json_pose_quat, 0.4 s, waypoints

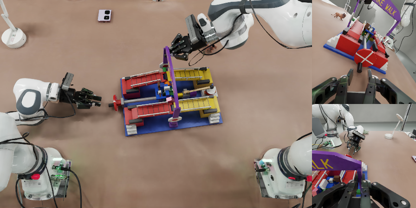R 449 -27 218, -15 85 -51, 99 16 -1, 9. L 282 302 61, -8 -93 -35, -85 -12 52, 38. Camera -94 15 1027, 35 1 -94, 1 -100 -1
{"right": {"position": [0.449, -0.027, 0.218], "rotation": [0.381, -0.562, -0.661, -0.319], "gripper": 0.009}, "left": {"position": [0.282, 0.302, 0.061], "rotation": [0.514, 0.706, -0.419, 0.250], "gripper": 0.038}}

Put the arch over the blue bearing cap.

{"right": {"position": [0.449, -0.026, 0.211], "rotation": [0.383, -0.560, -0.662, -0.318], "gripper": 0.000}, "left": {"rotation": [0.514, 0.705, -0.419, 0.250]}}
